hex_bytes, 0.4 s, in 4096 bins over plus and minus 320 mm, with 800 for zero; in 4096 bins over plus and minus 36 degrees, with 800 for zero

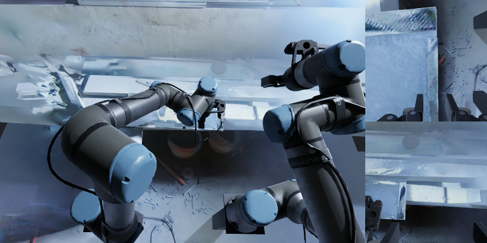R 328 598 462, -1 88 48, 100 1 1, 87. L 89 945 494, 0 100 0, -7 0 -100, 31. Camera 1033, 0 88 47, 100 0 0

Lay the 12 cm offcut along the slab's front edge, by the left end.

8008008008008008000007B67BE7817FA7FC8F18AC
